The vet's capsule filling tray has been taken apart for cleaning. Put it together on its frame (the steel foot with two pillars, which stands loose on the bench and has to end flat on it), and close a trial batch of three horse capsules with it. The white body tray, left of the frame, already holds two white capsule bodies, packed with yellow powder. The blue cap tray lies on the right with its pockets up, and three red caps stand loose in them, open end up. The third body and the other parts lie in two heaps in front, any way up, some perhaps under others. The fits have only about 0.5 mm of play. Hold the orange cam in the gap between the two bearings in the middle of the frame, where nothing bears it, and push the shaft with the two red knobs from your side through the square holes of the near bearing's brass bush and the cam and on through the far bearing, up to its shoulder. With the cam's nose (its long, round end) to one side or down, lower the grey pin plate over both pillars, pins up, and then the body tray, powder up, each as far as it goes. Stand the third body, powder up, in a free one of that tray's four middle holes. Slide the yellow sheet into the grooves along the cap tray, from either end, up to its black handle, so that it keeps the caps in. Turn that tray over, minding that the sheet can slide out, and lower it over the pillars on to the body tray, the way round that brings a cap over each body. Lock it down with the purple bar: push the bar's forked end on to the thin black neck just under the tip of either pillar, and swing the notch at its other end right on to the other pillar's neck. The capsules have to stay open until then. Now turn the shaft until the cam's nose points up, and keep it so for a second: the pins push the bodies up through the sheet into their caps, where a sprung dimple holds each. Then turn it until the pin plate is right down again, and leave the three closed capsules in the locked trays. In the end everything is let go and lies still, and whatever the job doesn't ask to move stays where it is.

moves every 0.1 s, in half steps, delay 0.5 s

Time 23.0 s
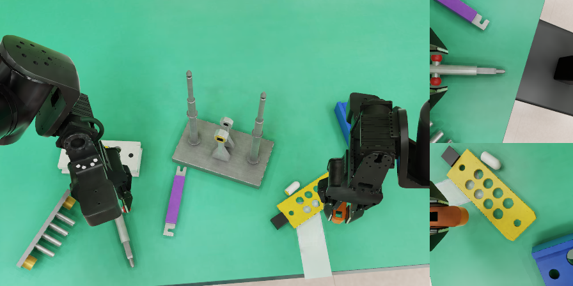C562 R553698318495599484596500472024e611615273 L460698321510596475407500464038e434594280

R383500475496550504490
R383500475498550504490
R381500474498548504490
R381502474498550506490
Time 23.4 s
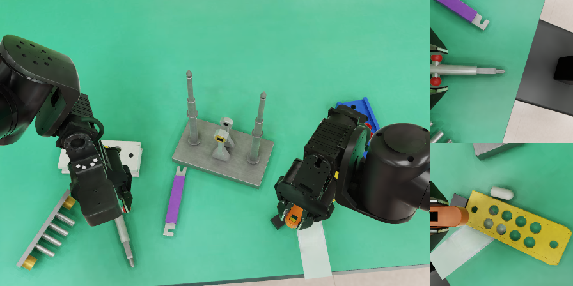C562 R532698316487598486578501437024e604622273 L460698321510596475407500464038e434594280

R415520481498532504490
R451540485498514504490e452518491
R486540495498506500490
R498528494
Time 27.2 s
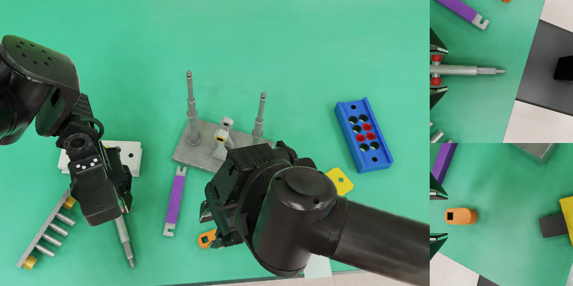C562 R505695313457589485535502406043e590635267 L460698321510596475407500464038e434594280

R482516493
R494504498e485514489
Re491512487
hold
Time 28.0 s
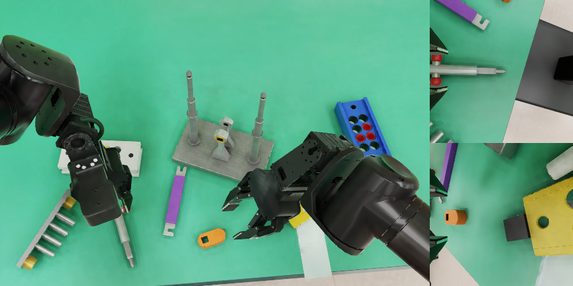C562 R510698315439576479534501406047e595642258 L460698321510596475407500464038e434594280

R490516497 L502520496
R478532493 L504540492502502500500
R469538486500500498500 L507548486
R469536484e465520486 L507542486
R475526488e471518486 L503532492
R479520489 L502526494
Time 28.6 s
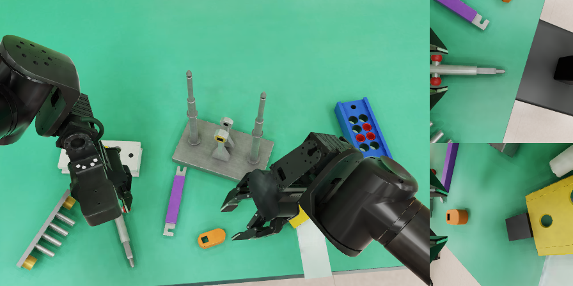C562 R509700315439576480533501406047e593643258 L460700320510597476407500464038e435596280

R488510495500500502460 L502514498500500500463
R496504498500500500460 L502506498500502500463
R498500498500500500464 L500500500500500500475
R498500498500500500477 L500500500500500500487
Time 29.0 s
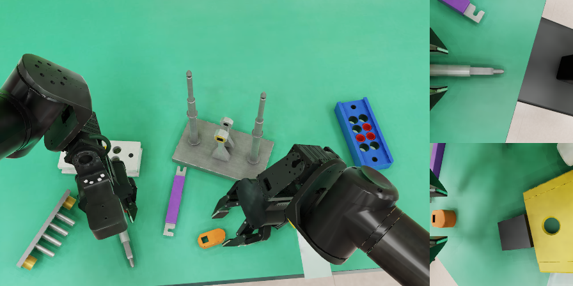C562 R505706313440577480533501406047e590644257 L461707318509597476406500465038e437599280

R498500498500500500477 L500500500500500500486
R498500498500500500477 L500500500500500500486
R498488498 L500486500
R498474498 L500472500
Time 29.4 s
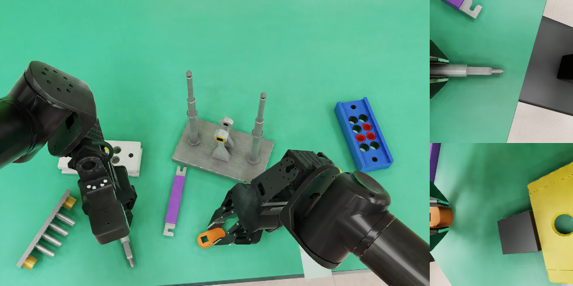C562 R504707313439577480533501406024e588645256 L461709318509597476406500465015e438601280

R500452500 L498450504
R504438502 L498436504
R502458504 L500456506
R502484506 L500482506e486492495
R504498502 Le490504495
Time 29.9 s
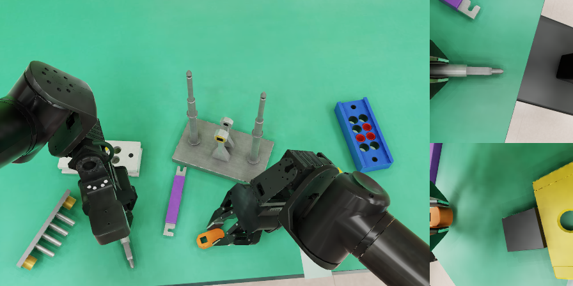C562 R503705312439577479533501406024e588645256 L462707317509596475406500465016e436598280

R504500502
hold
hold
hold
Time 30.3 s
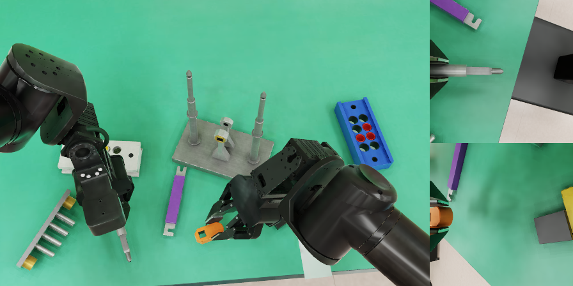C562 R503697312439577480533501406024e590645256 L461699318509597476406500465016e433592279

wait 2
R502492500514504501490 L506496500500486500490
R506484500526508502490 L514494501500472500490
R512480495540514501490 L522488501498456498490
R516478495550518499490 L526486502498448500490
R514476495550516501490 L528486500500446500490
R514478497550516501490 L532484500500446498490
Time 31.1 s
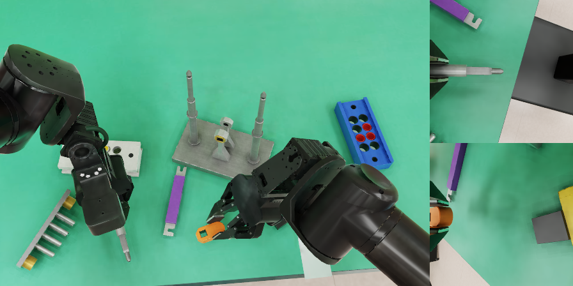C562 R504696313439578486531508405024e593646253 L462699318511597477409500459016e430592278

R515478509550516499490 L530484500500446498490
R511480515548516499490 L532482502500446500490
R510478527550518501490e501514450 L534482502500446500490e477494485
R508476531550516501490e493516453 L534482504502446498490e479500487
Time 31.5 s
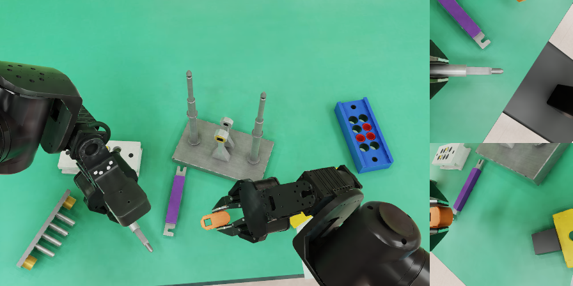C562 R506690316439577519520538410024e600648245 L467698319518597481428500431016e425588276

R506478536550516501490 L536486500500444496490
R507478547550518501490 L534488498498446498490
R506480557550518501490 L534486502500446498490
R504478566550518501490 L534486502500446498490
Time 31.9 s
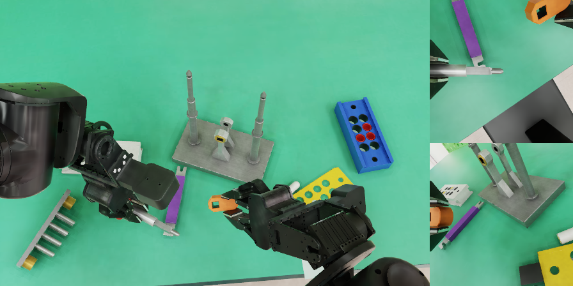C562 R510684322444562555509571430024e603650235 L472695319523597490462499408016e421585273

R503476576550518499490 L534486500500446500490
R503472586552518499490 L536488502500446500490
R500492570538514500490 L538488502500448498490e506538502
R497512548524510502490 L536488504500446498490e506544500
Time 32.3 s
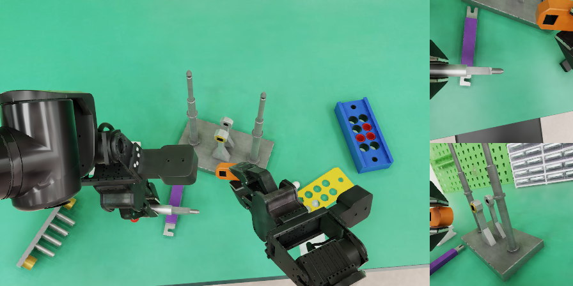C562 R513677333453534581501593462024e600653231 L478693320527596501503500400016e419585272

R497516522512504501490 L534488504500444496490
R496518508 L534490504500444498490
R496508502 L532492504498444498490
L534492504498446498490
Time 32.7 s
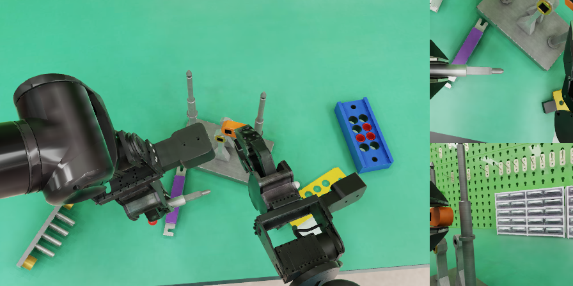C562 R515673349464504593499600496024e591654234 L484690320523597512543501410016e420589273

R496496500e507496512 L530492506500446498490
R498496500e509494515 L532492506500446498490
R498496500 L529496516498464498490
L528498528498482498490e529522512
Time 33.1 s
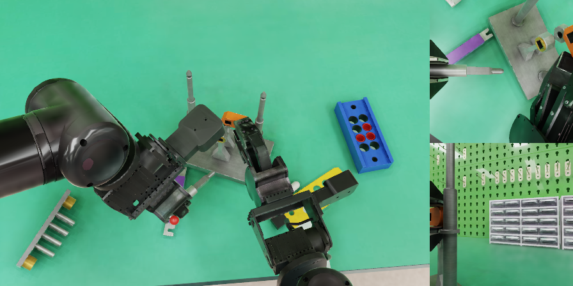C562 R515677352465499594499600501024e586655237 L491688321518596520576500435016e421596273

L516498531502490500490e523514510
L511500521
L505502508
L500500504
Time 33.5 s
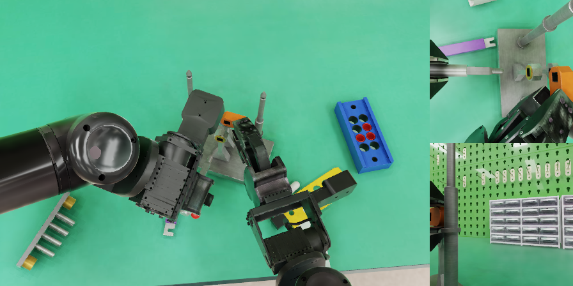C562 R514676352465499594499600501024e587654238 L496686322511596525594499465016e424601273

hold
hold
R498500498 L500498502508500499490
R498500498498498500490 L500496502516500497490
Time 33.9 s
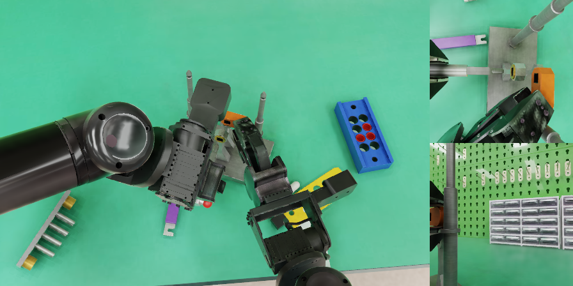C562 R514676352465499594499600501024e587654238 L499686327509596526595499469016e427603274

L500496496518502497490
L502496494520502497490
L502496494516500497490
Re509494511 L501500492510500497490
Re509494511 L500500498506500498490
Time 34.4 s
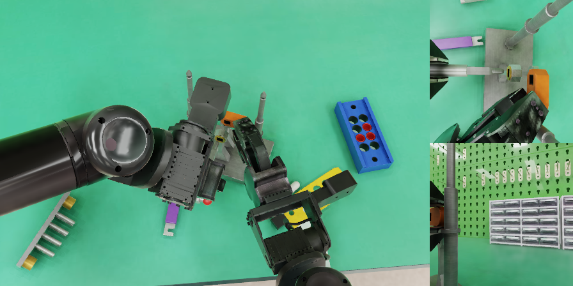C562 R514676352465499594499600500024e587654238 L498685328510594533595501468016e425604273

R498496500
hold
hold
hold
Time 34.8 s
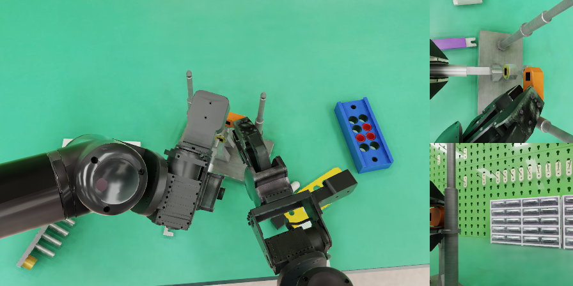C562 R514677351465500594499600500024e588654239 L499685327512589543595503468016e421605270

hold
hold
hold
L500508502498498504490
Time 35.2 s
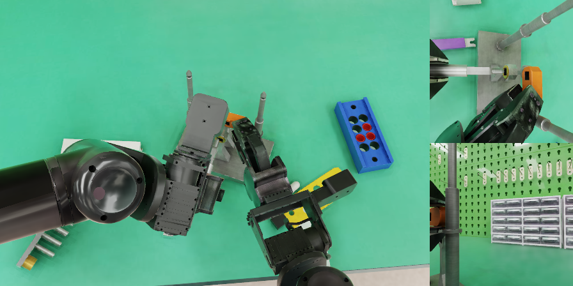C562 R514676351464499593499600500024e588653239 L499685327512589543595502468016e421606270

L500516502497498510490
L500516500495500510490
L500514500496500508490
L498506504
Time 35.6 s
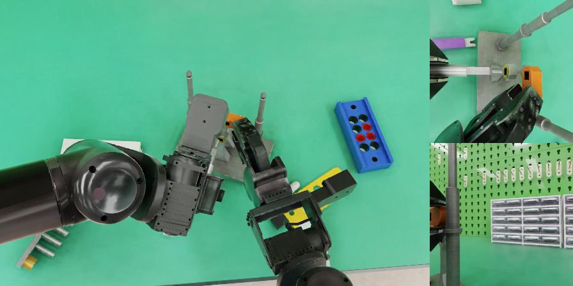C562 R514676351464500593499600500024e588653240 L499685327512589543595502468016e421606270

hold
hold
hold
R500506500 L500498504500500498490
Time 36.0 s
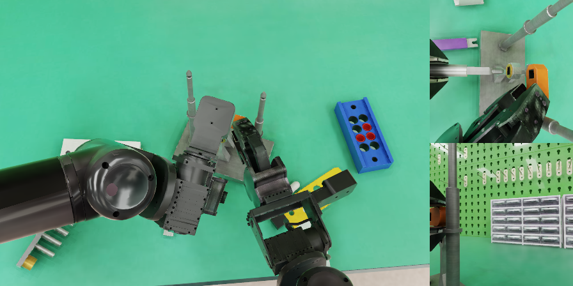C562 R514676351464500593499600500024e588653240 L499687327507591541595507469016e424606271

R500510498 L502500506502500494490
R500512498500500498490 L500500506502500494490
R498510498 L500500504500500494490
R496510498 L504500504501502492490
R496512498 L502502504
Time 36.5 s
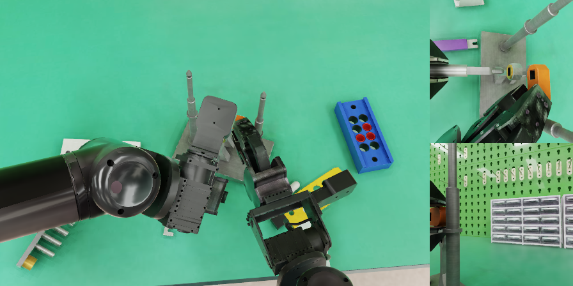C562 R514676351464499593499600500024e588653240 L499688327507591541595507469016e424606272

R496514498
R496516500
R496518500e497496512
R498516500e499496514
